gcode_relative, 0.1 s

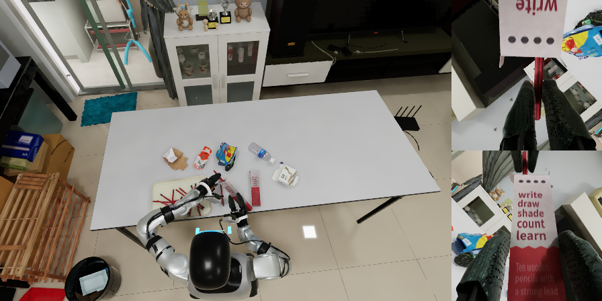R 310 -62 167, 89 25 38, -14 -64 75, 42. L 383 11 232, 75 -59 -31, 16 61 -78, 6. Camera -101 -13 1185, 54 -2 -84, -3 -100 0

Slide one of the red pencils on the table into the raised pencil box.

T1 G91 G1 X0.0 Y0.0 Z0.0 A0.0 B0.0 C0.0 S0.0
T2 G91 G1 X-1.3 Y-1.5 Z-0.6 A-0.1 B-0.1 C0.1 S34.1
